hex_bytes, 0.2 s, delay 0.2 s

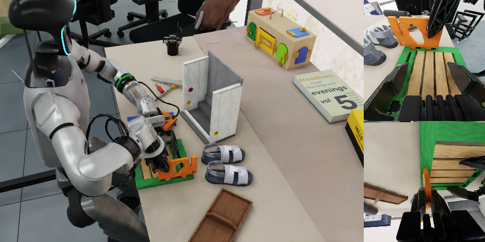R -40 711 602, 33 94 8, -24 0 97, 8. L -56 739 673, 31 38 -87, -94 0 -34, 79. Camera 767, 0 67 75, 100 0 0

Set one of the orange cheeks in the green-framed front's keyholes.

81880381A7F38207F7FFF800800800800800800000
